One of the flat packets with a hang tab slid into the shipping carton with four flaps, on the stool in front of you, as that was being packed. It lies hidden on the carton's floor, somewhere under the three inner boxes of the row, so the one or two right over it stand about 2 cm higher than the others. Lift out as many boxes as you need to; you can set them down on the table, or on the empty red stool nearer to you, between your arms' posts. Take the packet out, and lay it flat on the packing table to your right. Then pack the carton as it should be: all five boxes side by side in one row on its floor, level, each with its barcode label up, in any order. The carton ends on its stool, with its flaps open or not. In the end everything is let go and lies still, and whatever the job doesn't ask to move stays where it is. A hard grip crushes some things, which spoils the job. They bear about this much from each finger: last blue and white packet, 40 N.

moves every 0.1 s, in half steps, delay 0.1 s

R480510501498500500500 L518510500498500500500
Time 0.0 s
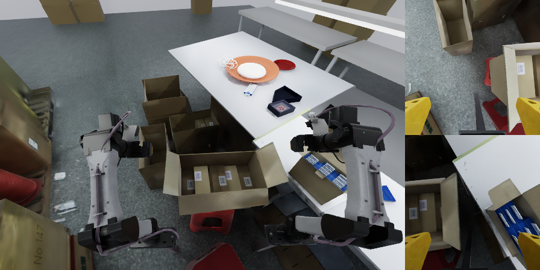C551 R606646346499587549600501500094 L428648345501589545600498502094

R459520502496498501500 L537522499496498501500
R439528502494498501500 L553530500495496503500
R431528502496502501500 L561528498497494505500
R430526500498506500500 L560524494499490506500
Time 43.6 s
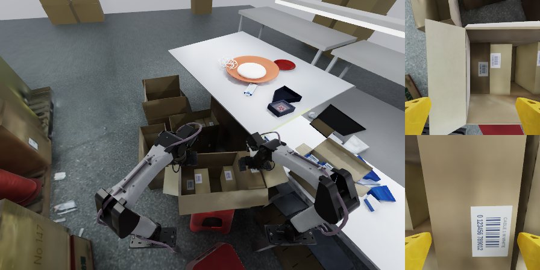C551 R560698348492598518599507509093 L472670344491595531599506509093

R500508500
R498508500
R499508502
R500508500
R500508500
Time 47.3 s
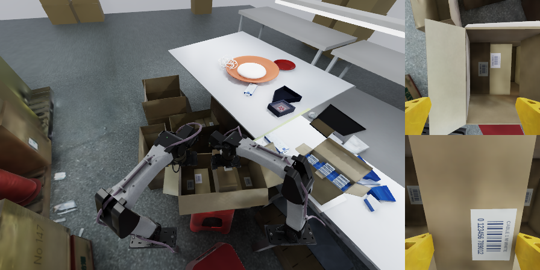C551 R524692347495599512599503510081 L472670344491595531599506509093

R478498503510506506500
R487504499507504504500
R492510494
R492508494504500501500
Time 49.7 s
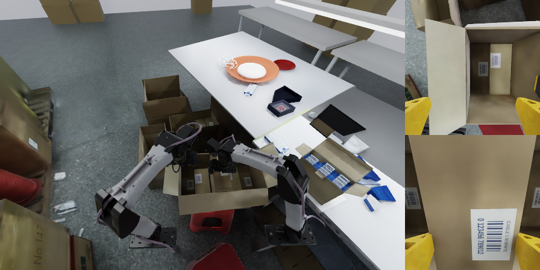C551 R521701346495599512600504508081 L472670344491595531599506509093

R499486502
R500490500
R500494500
hold
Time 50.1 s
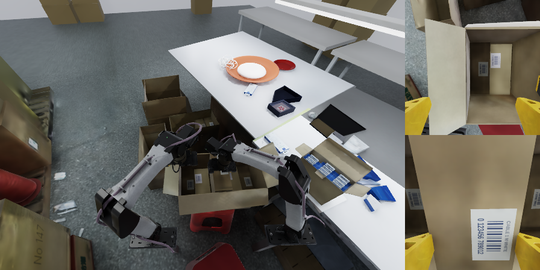C551 R521700346494599514600505508081 L472670344491595531599506509093

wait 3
R503520495496500501500
R504538491494498499500
R505560488492498500500
R510580481487498497500
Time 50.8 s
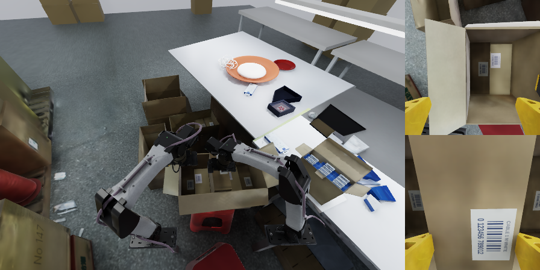C551 R520700347492599515599506508081 L472670344491595531599506509093

R513590478486500495500
R510596481486500495500
R510602483488500495500
R512612481486498491500
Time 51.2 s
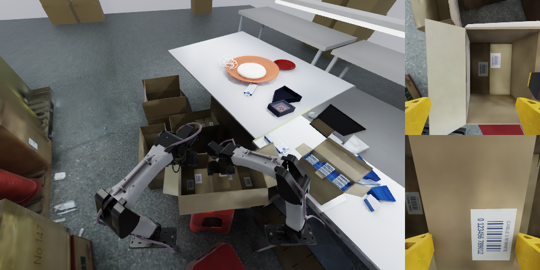C551 R519707347490598516599509508081 L472670344491595531599506509093

R511622479485498489500
R511626479487498489500
R511626479489500488500
R513618478489500490500
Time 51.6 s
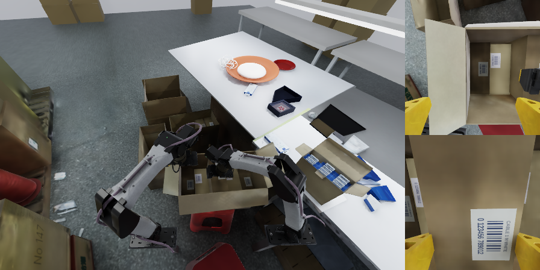C551 R518717347489598516599509508081 L472670344491595531599506509093

R513610478489500490500
R515592478487500491500
R515584476487500491500
R515580476489500490500
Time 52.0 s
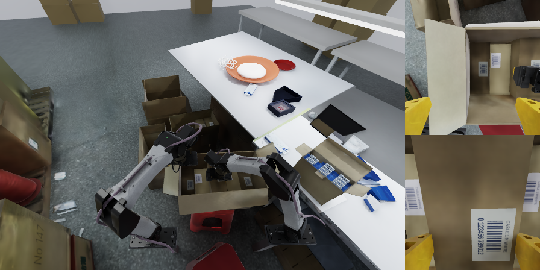C551 R517725348490598517599509509081 L472670344491595531599506509093

R515582476489500490500
R515584476489500490500
R515582478490500492500
R517578477490500492500
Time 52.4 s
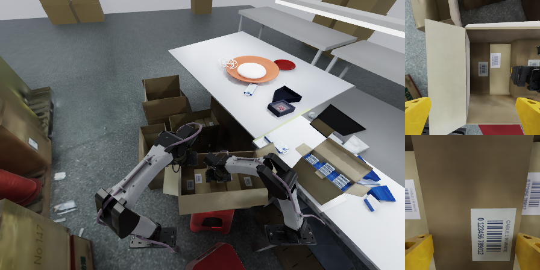C551 R517729348491598518599508509081 L472670344491595531599506509093

R517578477490500492500
R515576478490500492500
R517574477488500493500
R517570477488500493500
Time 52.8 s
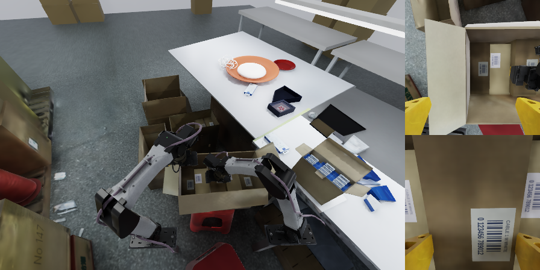C551 R517731348491598519599508509081 L472670344491595531599506509093

R517564475488500493500
R519562475488500493500
R519562475488500493500
R517554475488500493500
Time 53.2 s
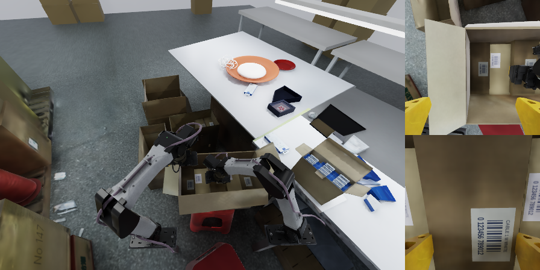C551 R517734348491598519599508509081 L472670344491595531599506509093

R515532478488500495500
R508508490
R503498497
R503498497
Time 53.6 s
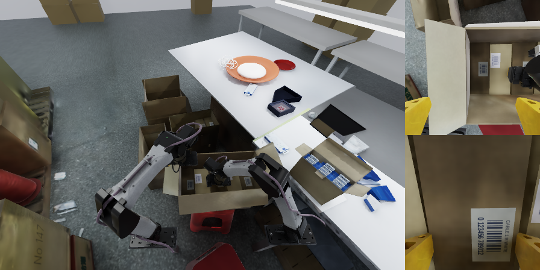C551 R518739345493599515600506508081 L472670344491595531599506509093

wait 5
R502498500500500500514
R502500500500500500513
R500498502502500500508
hold
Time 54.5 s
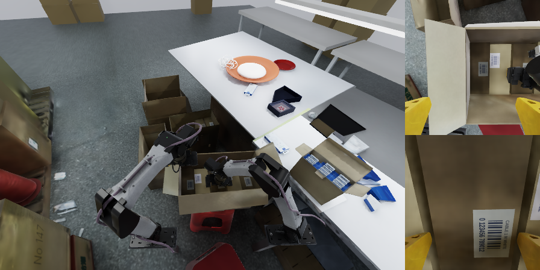C551 R519739345493599513600505508093 L472670344491595531599506509093

R501478504
R503456503
R508420506
R506392515507500504500
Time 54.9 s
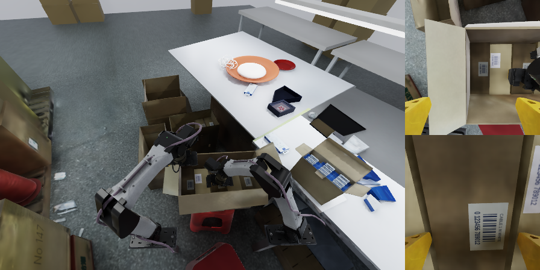C551 R520736343496599512600503508093 L472670344491595531599506509093

R509390522510500508500
R513398530514500509500
R530412532514502505500
R542422531513502503500
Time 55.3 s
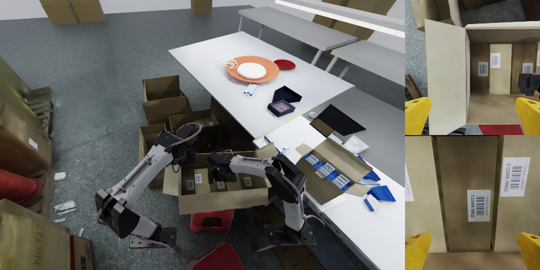C551 R523721343493599514599506509093 L472670344491595531599506509093

R552428529515502501500
R557432525514500499500
R562436520511500495500
R564438520511500495500
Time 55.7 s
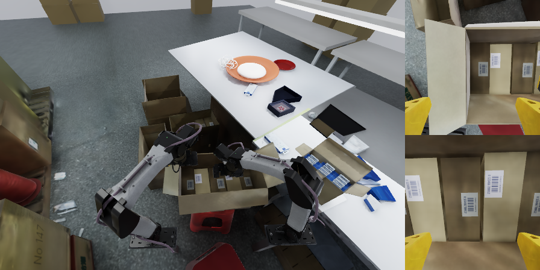C551 R529708346490598519599509508093 L472670344491595531599506509093

R564440520513500495500
R564438520513500495500
R564440520513500493500
R564440520513500493500
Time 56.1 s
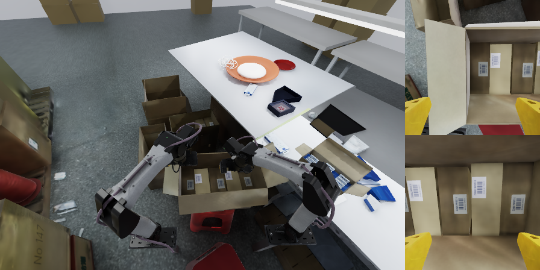C551 R538697347489597523599509509093 L472670344491595531599506509093

R561436522513500495500
R559430525514500497500
R556424530516500498500
R553418533518500500500
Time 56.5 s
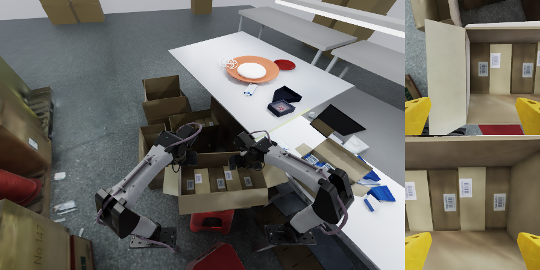C551 R548689348491596526599507508093 L472670344491595531599506509093

R553418531518500500500
R554418528516500498500
R554420526516500498500
R554420526516500498500
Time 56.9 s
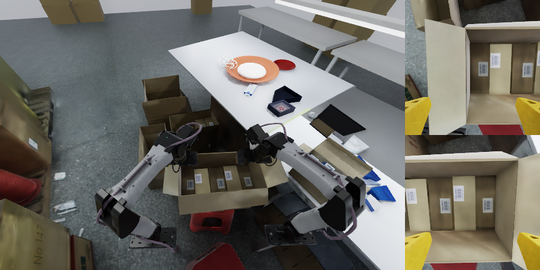C551 R557678350491594532599507508093 L472670344491595531599506509093

R536442522512498499500
R519464518510498500500
R505482513506498499500
R504486509
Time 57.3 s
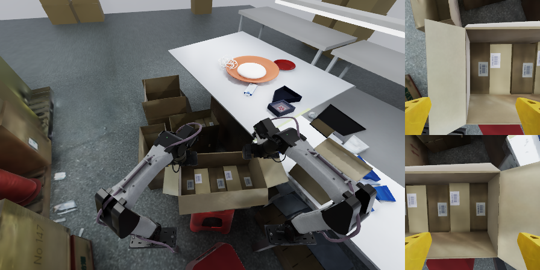C551 R562671352491593536599506509093 L472670344491595531599506509093

R504486509
R502486510
R502488510
R504494507
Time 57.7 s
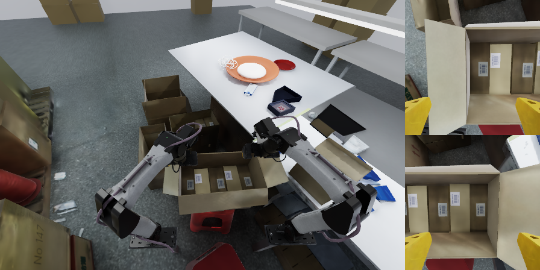C551 R561669353491592537599507509093 L472670344491595531599506509093

R505500505
R503502503
R501502504
R500502502
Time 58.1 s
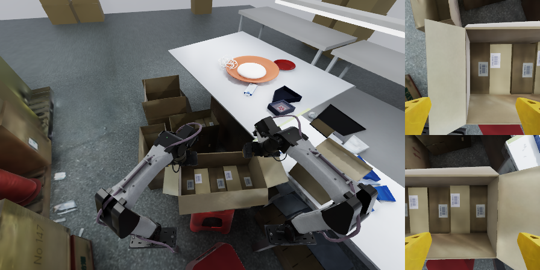C551 R562669353490592538599507509093 L472670344491595531599506509093

R500504502
R500506502
R500506502
R500504500
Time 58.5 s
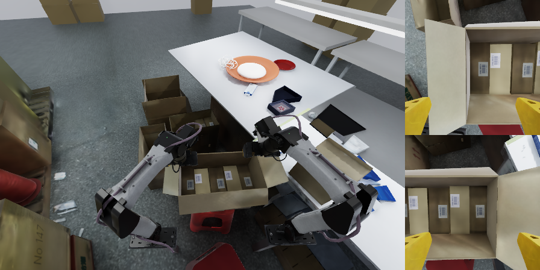C551 R562668353491592538599506509093 L472670344491595531599506509093

R500504500
hold
hold
hold
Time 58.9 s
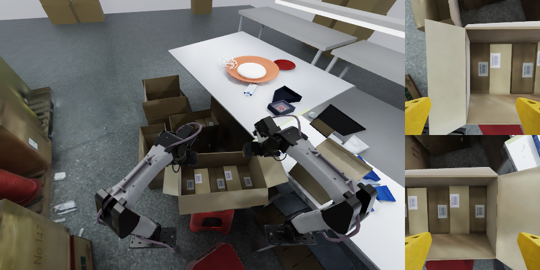C551 R562669353491592538599506509093 L472670344491595531599506509093

hold
hold
hold
hold
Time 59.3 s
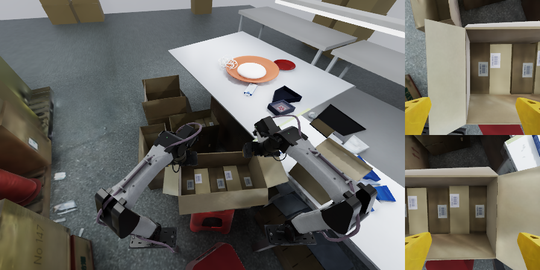C551 R562669353491592538599506509093 L472670344491595531599506509093

hold
hold
hold
hold
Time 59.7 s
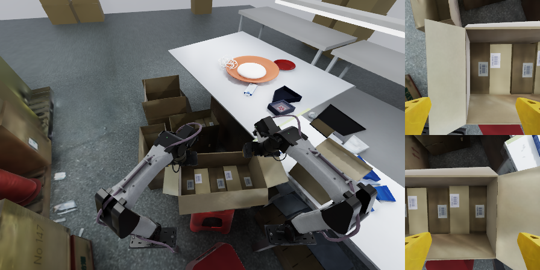C551 R562669353491592538599506509093 L472670344491595531599506509093

done
